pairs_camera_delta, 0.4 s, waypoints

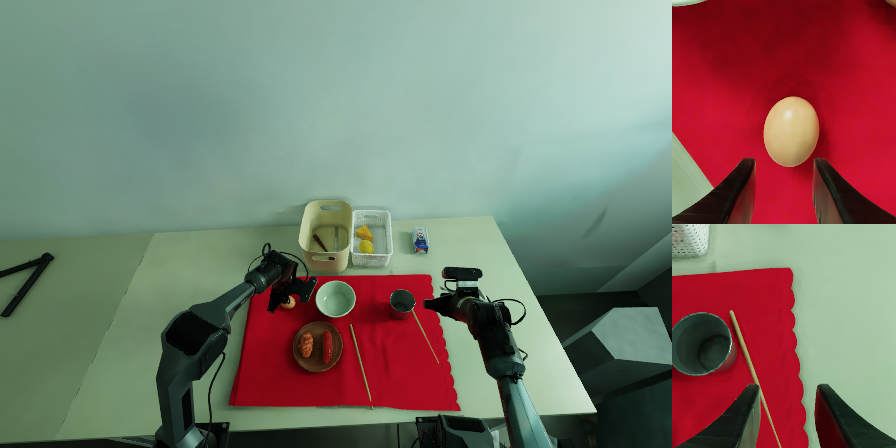R 294 199 751, 8 13 99, 99 5 -9, 31. L -158 221 929, -6 53 85, -38 77 -51, 33. Camera 920, -3 -66 -75

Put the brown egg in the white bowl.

R: position x=+0 y=+0 z=+0 rotation rx=+0.0 ry=+0.0 rz=+0.1 grip=+1 | L: position x=-2 y=+9 z=+7 rotation rx=-1.2 ry=-0.2 rz=-0.2 grip=+1
